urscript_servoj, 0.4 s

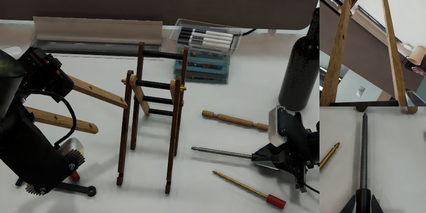R joints -8 135 98 -46 -56 -93, 471 -212 23, 15 81 -56, 99 -10 12, 16. L joints -49 68 70 -39 -42 110, 312 141 303, 88 1 -48, -33 73 -59, 80. Camera -28 -56 625, 72 7 -69, 10 -100 0
servoj([-0.1417, 2.3521, 1.7100, -0.8041, -0.9798, -1.6145]) # right
rq_move(209) # right
servoj([-0.8590, 1.1892, 1.2156, -0.6881, -0.7411, 1.9277]) # left
rq_move(23) # left

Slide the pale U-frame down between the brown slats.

rq_move(255) # right
servoj([-0.9821, 1.3284, 1.3617, -0.7198, -0.7932, 2.3551]) # left
rq_move(144) # left
